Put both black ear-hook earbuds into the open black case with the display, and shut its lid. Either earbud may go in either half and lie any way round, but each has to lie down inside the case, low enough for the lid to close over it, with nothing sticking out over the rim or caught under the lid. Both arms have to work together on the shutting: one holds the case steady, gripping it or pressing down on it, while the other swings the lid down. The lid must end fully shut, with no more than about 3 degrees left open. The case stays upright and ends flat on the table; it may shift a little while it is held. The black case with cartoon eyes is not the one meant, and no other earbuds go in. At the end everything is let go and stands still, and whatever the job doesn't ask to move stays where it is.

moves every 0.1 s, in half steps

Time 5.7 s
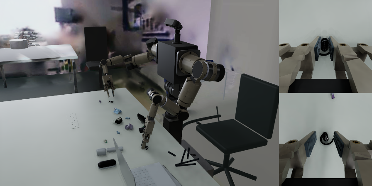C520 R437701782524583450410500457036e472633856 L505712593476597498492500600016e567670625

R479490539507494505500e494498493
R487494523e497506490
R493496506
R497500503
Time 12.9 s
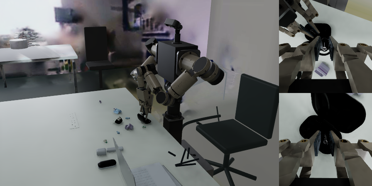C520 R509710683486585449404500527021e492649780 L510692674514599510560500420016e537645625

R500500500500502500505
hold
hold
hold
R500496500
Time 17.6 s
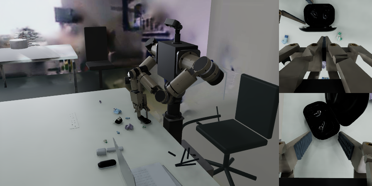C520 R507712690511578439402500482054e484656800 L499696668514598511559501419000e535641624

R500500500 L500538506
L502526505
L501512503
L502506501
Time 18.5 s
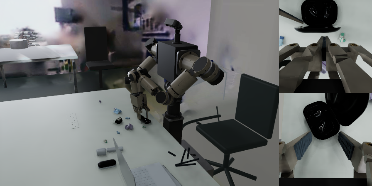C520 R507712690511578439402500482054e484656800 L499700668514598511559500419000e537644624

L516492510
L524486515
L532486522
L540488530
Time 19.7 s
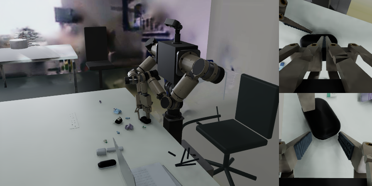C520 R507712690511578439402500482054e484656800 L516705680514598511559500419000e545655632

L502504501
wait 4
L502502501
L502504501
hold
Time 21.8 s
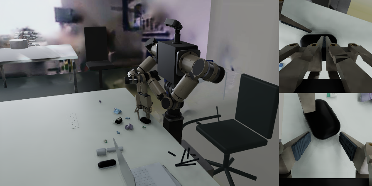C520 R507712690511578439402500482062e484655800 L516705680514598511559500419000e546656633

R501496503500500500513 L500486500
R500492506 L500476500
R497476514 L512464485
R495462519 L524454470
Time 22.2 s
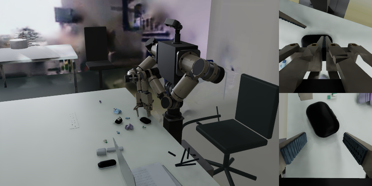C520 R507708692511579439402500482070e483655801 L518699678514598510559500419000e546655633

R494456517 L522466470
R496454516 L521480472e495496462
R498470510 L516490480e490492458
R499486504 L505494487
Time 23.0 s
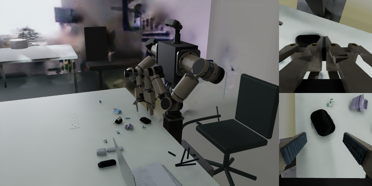C520 R506700695511578439402500482070e480653803 L522694672514598511559500419000e545655627

hold
hold
hold
hold
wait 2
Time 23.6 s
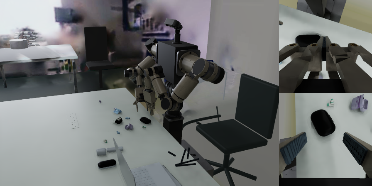C520 R506700695511578439402500482070e480653803 L522694672514598511559500419000e545655627

hold
hold
hold
hold
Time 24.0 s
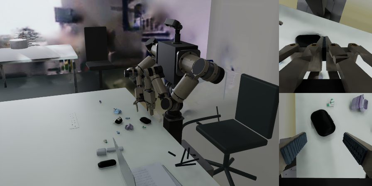C520 R506700695511578439402500482070e480653803 L522694672514598511559500419000e545655627

hold
hold
hold
hold
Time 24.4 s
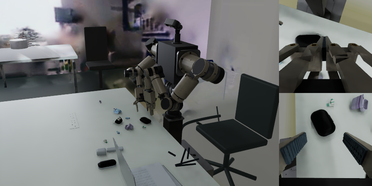C520 R506700695511578439402500482070e480653803 L522694672514598511559500419000e545655627

done
